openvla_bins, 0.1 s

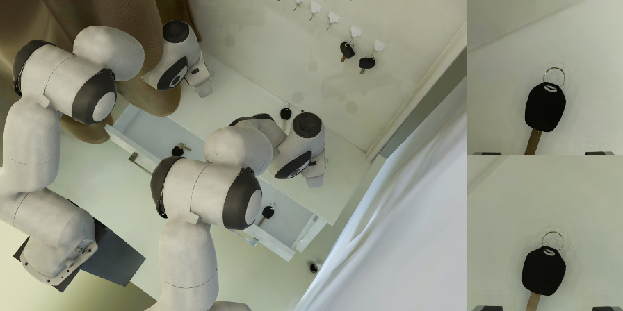R 216 4 1652, 14 27 95, 13 95 -29, 53. L -120 -243 1725, 9 24 97, 49 83 -25, 49. Camera 1781, 0 -29 -96

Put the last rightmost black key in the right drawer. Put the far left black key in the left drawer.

133 129 134 129 128 131 175 134 127 134 129 129 126 164
